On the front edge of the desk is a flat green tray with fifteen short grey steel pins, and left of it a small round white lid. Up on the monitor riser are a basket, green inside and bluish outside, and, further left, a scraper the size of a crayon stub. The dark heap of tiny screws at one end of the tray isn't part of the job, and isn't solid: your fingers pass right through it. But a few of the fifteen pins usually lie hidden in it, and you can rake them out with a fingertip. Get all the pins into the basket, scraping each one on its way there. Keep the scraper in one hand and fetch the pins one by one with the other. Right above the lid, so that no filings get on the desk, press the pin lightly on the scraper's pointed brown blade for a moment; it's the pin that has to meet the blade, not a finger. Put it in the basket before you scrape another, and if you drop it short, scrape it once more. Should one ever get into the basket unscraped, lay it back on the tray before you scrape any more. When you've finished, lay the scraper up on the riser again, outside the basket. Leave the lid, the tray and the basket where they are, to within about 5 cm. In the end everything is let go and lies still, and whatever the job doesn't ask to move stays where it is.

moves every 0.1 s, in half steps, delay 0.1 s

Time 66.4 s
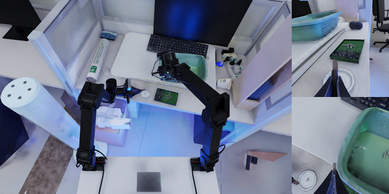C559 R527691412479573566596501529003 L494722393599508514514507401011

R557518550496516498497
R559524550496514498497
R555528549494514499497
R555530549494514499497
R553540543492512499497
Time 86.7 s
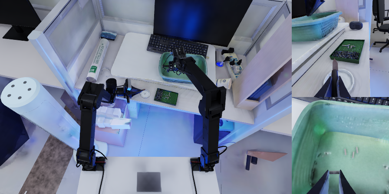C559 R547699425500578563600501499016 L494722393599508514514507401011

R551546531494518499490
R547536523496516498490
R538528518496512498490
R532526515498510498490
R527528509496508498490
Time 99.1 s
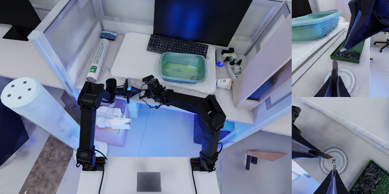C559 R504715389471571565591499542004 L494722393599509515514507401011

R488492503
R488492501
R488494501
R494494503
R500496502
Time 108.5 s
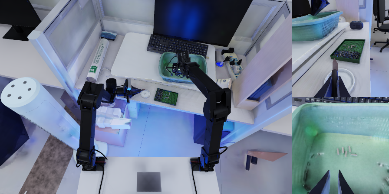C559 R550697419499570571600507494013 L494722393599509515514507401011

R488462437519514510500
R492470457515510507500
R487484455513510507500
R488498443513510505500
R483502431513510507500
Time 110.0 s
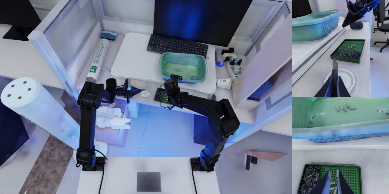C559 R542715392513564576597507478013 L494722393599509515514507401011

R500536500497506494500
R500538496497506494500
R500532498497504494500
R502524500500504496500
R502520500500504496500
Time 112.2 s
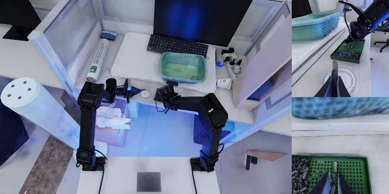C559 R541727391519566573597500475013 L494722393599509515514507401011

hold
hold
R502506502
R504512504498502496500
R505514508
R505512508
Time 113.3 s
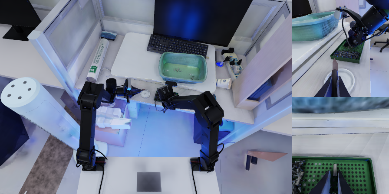C559 R541731393522566572596498473013 L494722393599509515514507401011

R500500500500500500500
R500500500
hold
hold
R502502500500500500487
R502502500500500500487
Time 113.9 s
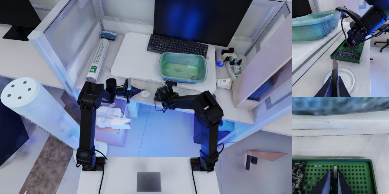C559 R541731394522566572596498473005 L494722393599509515514507401011

hold
hold
hold
hold
R499482494498500500497
R499462488496500500497
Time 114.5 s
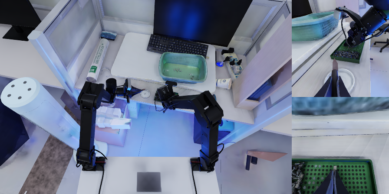C559 R542731393522566571596497473004 L494722393599509515514507401011

R473444489496484502497
R445438494499468506497
R423452492496456504497
R421462492496454500497
R419472490494454499497
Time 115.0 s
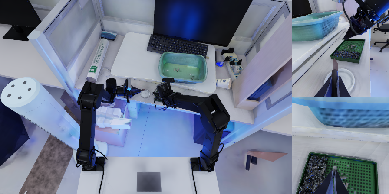C559 R531721392505569572600499493004 L494722393599509515514507401011

R417474490494454499497
R445482494496470500497
R445486494498472500497
R441486492498470498497
R437484492498470500497
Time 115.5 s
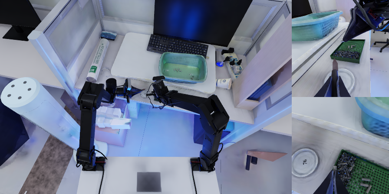C559 R517717391487571570598499519004 L494722393599509515514507401011

R447488493498476500497
R457492494500482498497
R461492494500484500497
R465492494500486500497
R472492497500488502497
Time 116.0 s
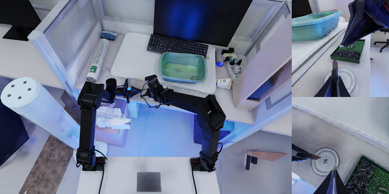C559 R508715390479571567595498532004 L494722393599509515514507401011

R474494497500490502497
R476494496500490502497
R476492496500490502497
R476492496500490500497
R479492496500492500497
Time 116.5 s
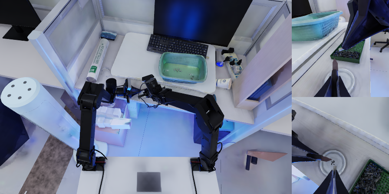C559 R504714390475571566593498537004 L494722393599509515514507401011

R485494495
R490496497
R492496499
R492496499
R492496499
R492496499
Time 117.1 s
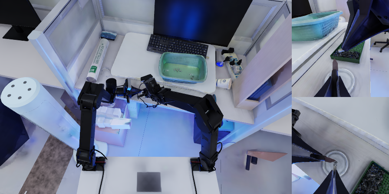C559 R503714389474571565592498539004 L494722393599509515514507401011

R494496499
R494496499
R494496499
R496498496
R496498498
R496498498
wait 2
R494500505
R491502509
R491504511
R491504511
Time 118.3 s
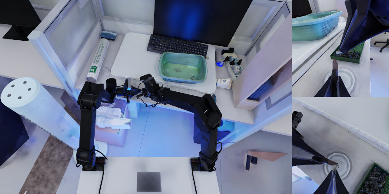C559 R501714390473571565592498539004 L494722393599509515514507401011

R491504511
R495504509
R498508504
R500512502
R500514502
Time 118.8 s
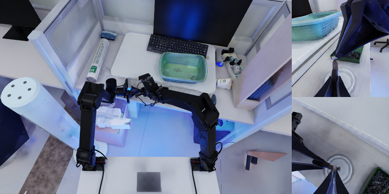C559 R500716392473571565592498540004 L494722393599509515514507401011

R502512500
R504512498
R504516498
R506518495
R505522493 L500496498
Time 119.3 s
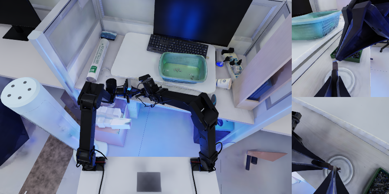C559 R500717392472570566592499539004 L494723394598509515515506401011

R507526491 L502496498
R507526491 L502494498
R500500500500500500497 L502492498
R500500500 L502492498
L502492498
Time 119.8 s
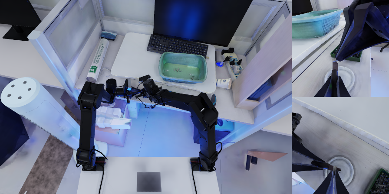C559 R500718392472569567592499539004 L494723394598509516515505401011

R502504498 L502492498
R502504498 L502492498
R502508498 L502492498
R502512496 L502492498
R502512498 L502492498
R502512498 L502492498
R504510496 L504494496
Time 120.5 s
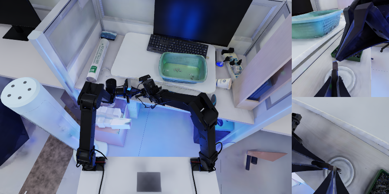C559 R500718392471568567592500539004 L494723394598509516516506401011

R504510496 L504494496
R514488503 L504494496
R527468509498502500497 L504494496
R533448513 L504494496
R534436521498504502497
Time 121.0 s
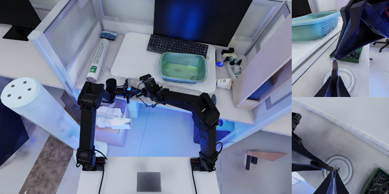C559 R503714393472569566592500539004 L494722393599508514513507401011

R543418530500504504497 L498500504
R558408536503504506497 L498502504
R573410549505508506497 L498502504
R582418558502510504497 L498502504
R576452553498510500497 L498502502
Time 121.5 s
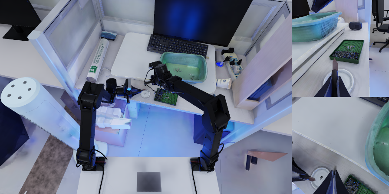C559 R517695405474567570594503533004 L494722393599508514513507401011

R565478546496508496497 L498502502
R561498544494508497497 L498502502
R539504528494504497497 L498502502
R539506530496504498497 L498502502
R550512539496508496497 L498504502
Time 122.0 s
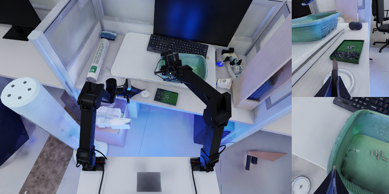C559 R530692414480569569597502526004 L494722393599508514513507401011

R555518545492508497497 L498504504
R545514532494506497497
R543518528494506499497
R546522536494506499497
R554530541492508499497
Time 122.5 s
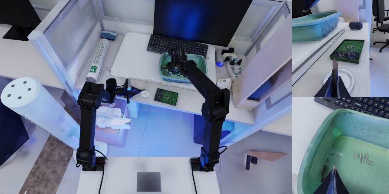C559 R541696424486573567598501520004 L494722393599508514514507401011

R547522529494506499497
R542526522492506499497
R545532526492504499497
R549544527490506497497
R544534520492506497497
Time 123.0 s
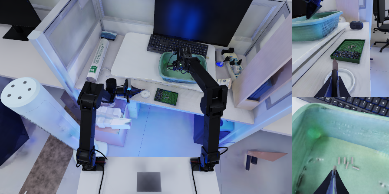C559 R553704431491578563599500514004 L494722394599509515514507401011

R533528513494504499497
R529524509496504500497
R525526508494502501497
R521522508496502500497
R519516506496502500497
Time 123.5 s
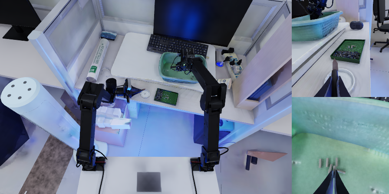C559 R560711433494581559599499510004 L494722394599509515514507401011

R515510505
R512510503498502500497
R512510503
R511510505498502500497
R513508505
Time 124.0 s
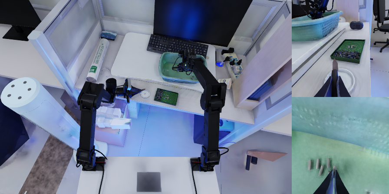C559 R563714434495582558600499509004 L494722394599509515514507401011

R510506503498502500497
R506502501
hold
hold
hold
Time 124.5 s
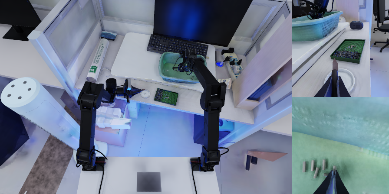C559 R564715434496582557600499508004 L494722394599509515514507401011

R502496500500500500520
R502496500500500500520
R493460491510488499515
R486426479520476498500
R476404466528466497500
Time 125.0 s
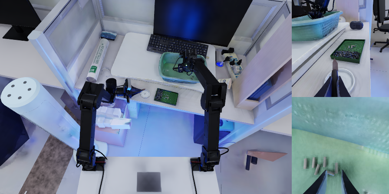C559 R563711431493581559599498514022 L494722394599509515514507401011

R474404460532462497500
R470426445528460495500
R467438437526460497500
R467450433524462498500
R467458435524464498500
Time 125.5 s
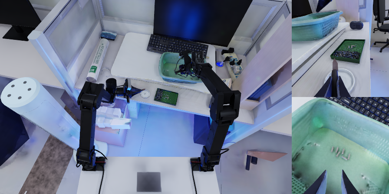C559 R557695418476568569591491541022 L494722394599509515514507401011

R475472450518472498500
R473480449516472500500
R471486437516470500500
R472488441514472501500
R472500447512472501500
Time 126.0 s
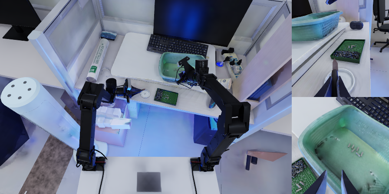C559 R552691404461561569580485558022 L494722394599509515514507401011

R470520443508470501500
R469530437506470501500
R470538445504472504500
R473546454500474504500
R475554456496474504500
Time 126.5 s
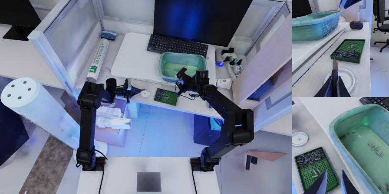C559 R547700391447560561567485573022 L494722394599509515514507401011

R481536470498482502500
R481544476494484503500
R482556478492484503500
R481568470488482505500
R484546478492486505500
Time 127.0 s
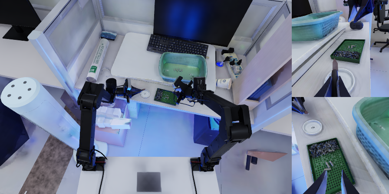C559 R544713384440563549558492581022 L494722394599509515514507401011

R485536491494488505500
R488534501494490505500
R490534501494492503500
R492524501496494504500
R492520501496494504500
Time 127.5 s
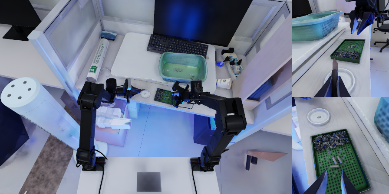C559 R542722384437565543554497584022 L494722394599509515514507401011

R492516501496494504500
R492514501498494502500
R492512499498496502500
R492512499496496504500
R494512499496496504500
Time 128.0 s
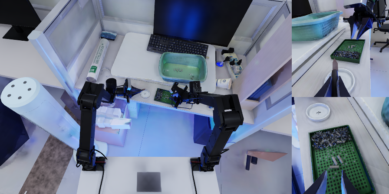C559 R541726384436565540552499585022 L494722394599509515514507401011

R494508497498496504500
R494502497
R494498497
R496500496
R496500496
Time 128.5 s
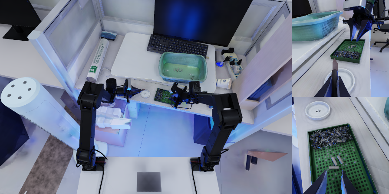C559 R541727385435565539551500586022 L494722394599509515514507401011

R496498496
R496498496
R495498494
R493498495
R493498495
R495498494
R496498496
R496498496
R496498496
R495498494
R495498494
R496500496
R498500496
R498500496
R496500496
R496500496
R498500496
R498500496
R498500496
R498500496
R498500496
R498500496
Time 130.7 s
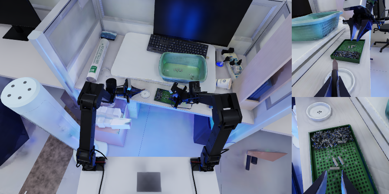C559 R540727384434565539551500586022 L494722394599509515514507401011

hold
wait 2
R496506500
R494510501498498500500
R494516503496498498500
R494516503
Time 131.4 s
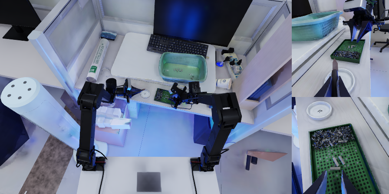C559 R540729384434565538550501586022 L494722394599509515514507401011

R494514501496498498500
R494514503496498498500
R494514505
R494512501496500500500
R498512500
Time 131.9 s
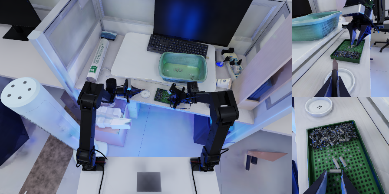C559 R539731385433566535549503587022 L494722394599509515514507401011

R500514498496500498500
R500500500500500500500
R500500500
hold
hold
R500502500500500500478
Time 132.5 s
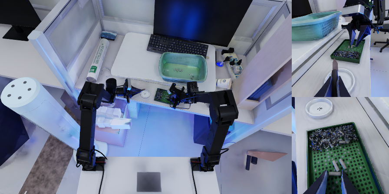C559 R538731385432565535548503588022 L494722394599509515514507401011

R500502500500500500478
R500502500500500500485
R500502500500500500485
R500502500500500500485
R506482495498502498490
R511464493496502496490
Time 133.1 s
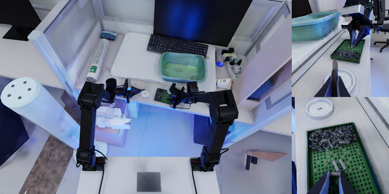C559 R538731385432565535548503588016 L494722394599509515514507401011

R474442479492502485490
R434434469491502475490
R417448476489504473490
R433468495485510475490
R444480504485516475490
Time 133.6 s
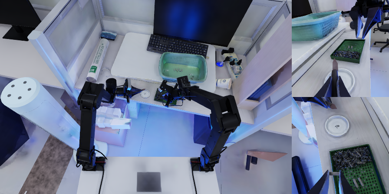C559 R524718381442576530547501588016 L494722394599509515514507401011

R464488504488514481490
R461490508490512485490
R454488519490514485490
R444484524492516485490
R457488514493512489490
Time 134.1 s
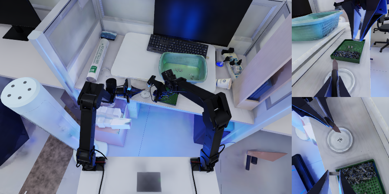C559 R510714384454584529554501584016 L494722394599509515514507401011

R474496519495512490490
R481500526497512494490
R483500530500512496490
R482498522500508496490
R486496518500506496490
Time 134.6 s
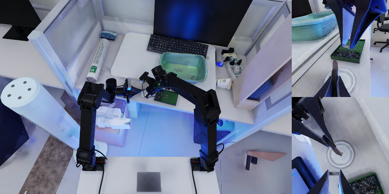C559 R504714389458586529559501581016 L494722394599509515514507401011

R491496515500506496490
R493498515500506496490
R493498515502506496490
R493498513502506496490
R493496515502506498490
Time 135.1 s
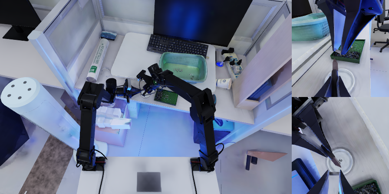C559 R501714392460587530560501580016 L494722394599509515514507401011

R497496510
R503496508
R505496506
R505496506
R504496504
R504496504
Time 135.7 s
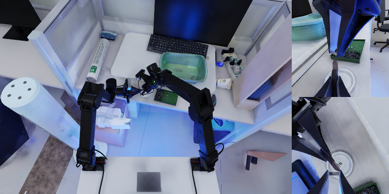C559 R500714393460587530561501579016 L494722394599509515514507401011

R502496504
R502496504
R502496502
hold
hold
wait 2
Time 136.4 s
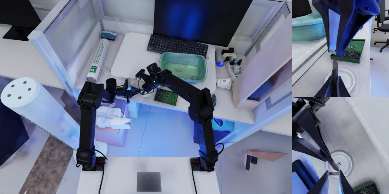C559 R500714393460587531562500579016 L494722394599509515514507401011

hold
hold
hold
R496502504
R495506509
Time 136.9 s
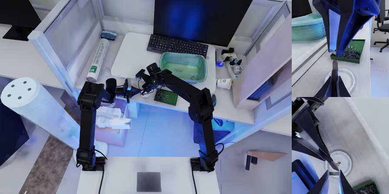C559 R500714393461587531562500578016 L494722394599509515514507401011

R493510509
R496516504
R498518502
R500520502
R500518500
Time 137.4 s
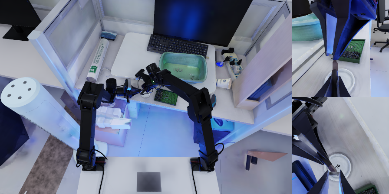C559 R499716394461587531562500578016 L494722394599509515514507401011

R502518500
R502518498
R504522496
R500500500 L502494498
R500500500500500500490 L502492498
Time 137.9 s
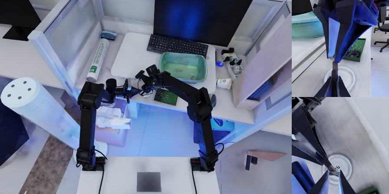C559 R499718394460586532562500578016 L494723394598509515515505401011

L502494498
R500506500 L500496498
R502504498 L502494498
R502504498 L502496498
R502508498 L502496498
R502512496 L502494498
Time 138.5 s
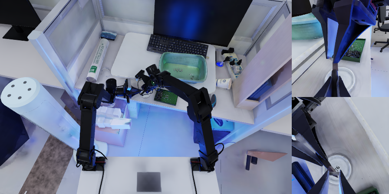C559 R499718395460586533562499578016 L494723394598509515515506401011

R502512496 L502494498
R504510496 L502494496
R504508496 L502492496
R504508496 L502494496
R521468492500510500490 L502492496
R539428488502522502490 L502492496
